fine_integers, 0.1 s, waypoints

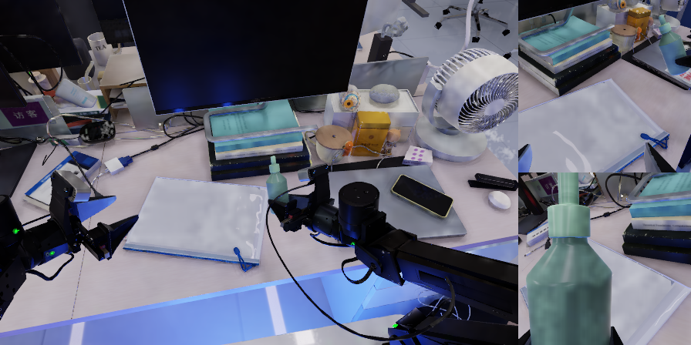R 298 -117 159, 72 64 -26, 52 -75 -41, 42. L 270 181 230, 59 -75 -29, -76 -64 10, 71. Camera -112 -8 714, 66 -11 -74, -16 -99 0
29824,-11732,15850,-20526,-2962,-13210,4223,27017,18136,23019,19746,-8328,13988,7077

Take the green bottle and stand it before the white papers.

29733,-4647,17528,-17822,-5930,-14249,0,27226,15238,23595,18731,-10332,12395,6958
